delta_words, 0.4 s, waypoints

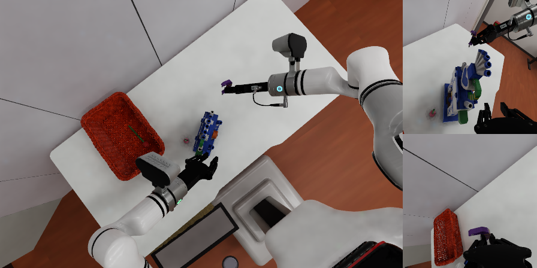R 85 594 191, -70 69 15, 70 65 29, 11. L 24 593 -18, 58 66 47, 81 -45 -37, 27. Camera 825, 0 100 9, 100 0 0

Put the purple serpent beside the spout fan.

R left 19 near 26 tipaway 17 ccw 19 tipright 3 close 11 L right 0 open 1
